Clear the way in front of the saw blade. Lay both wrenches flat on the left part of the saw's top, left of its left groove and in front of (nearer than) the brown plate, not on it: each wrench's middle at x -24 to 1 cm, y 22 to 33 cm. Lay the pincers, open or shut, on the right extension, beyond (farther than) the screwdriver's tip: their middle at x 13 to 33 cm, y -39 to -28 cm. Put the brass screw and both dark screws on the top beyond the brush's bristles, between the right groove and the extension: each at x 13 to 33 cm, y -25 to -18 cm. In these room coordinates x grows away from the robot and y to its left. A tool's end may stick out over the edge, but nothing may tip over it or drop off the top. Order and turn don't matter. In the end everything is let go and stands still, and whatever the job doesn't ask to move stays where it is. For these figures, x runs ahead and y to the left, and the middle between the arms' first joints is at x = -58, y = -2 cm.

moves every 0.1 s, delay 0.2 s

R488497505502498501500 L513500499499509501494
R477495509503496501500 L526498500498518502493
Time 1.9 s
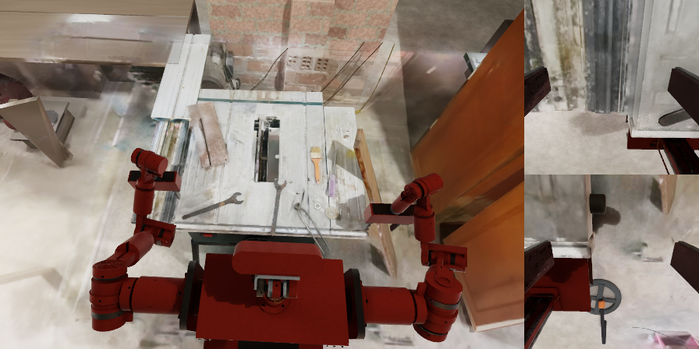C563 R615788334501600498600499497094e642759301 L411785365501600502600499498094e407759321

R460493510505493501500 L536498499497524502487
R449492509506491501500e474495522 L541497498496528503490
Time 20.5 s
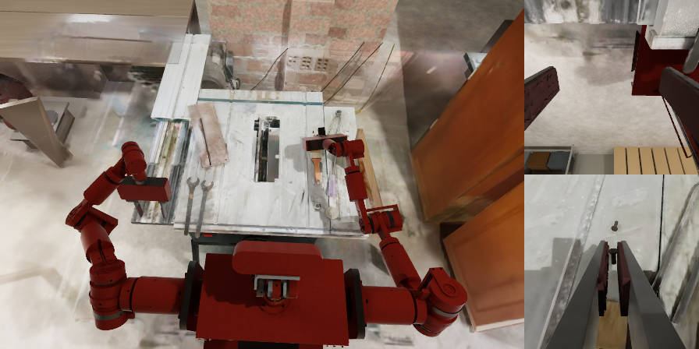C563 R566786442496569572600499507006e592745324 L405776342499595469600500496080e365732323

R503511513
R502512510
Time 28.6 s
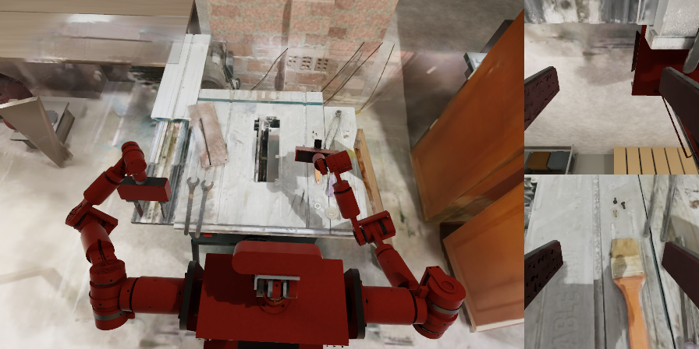C563 R559773416509571570599501487079e589753317 L405776342499595469600500496080e365732323

hold
hold
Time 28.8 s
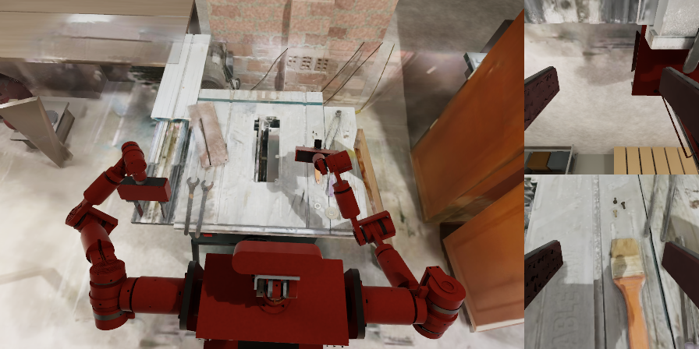C563 R559773416509571570599501487079e589753317 L405776342499595469600500496080e365732323

hold
hold
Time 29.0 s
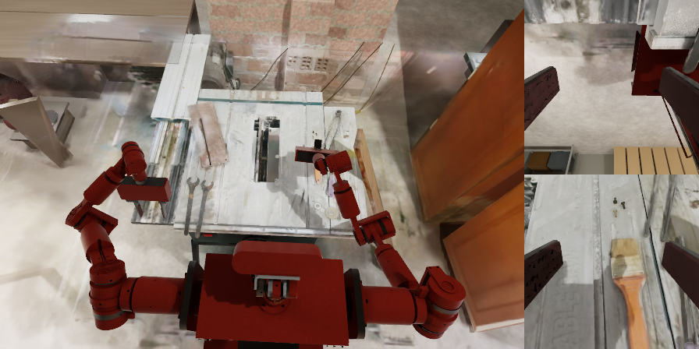C563 R559773416509571570599501487079e589753317 L405776342499595469600500496080e365732323

hold
hold
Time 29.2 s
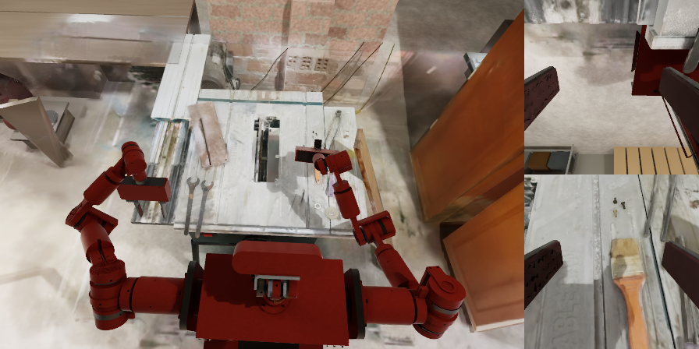C563 R559773416509571570599501487079e589753317 L405776342499595469600500496080e365732323

hold
hold
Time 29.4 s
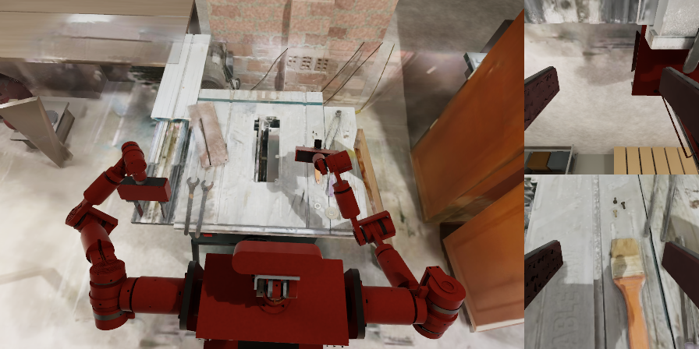C563 R559773416509571570599501487079e589753317 L405776342499595469600500496080e365732323

hold
hold
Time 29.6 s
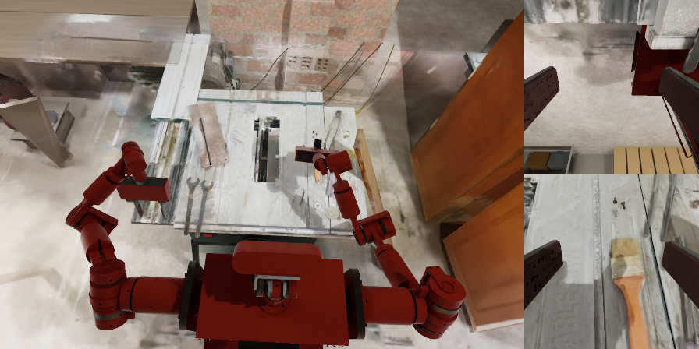C563 R559773416509571570599501487079e589753317 L405776342499595469600500496080e365732323

done
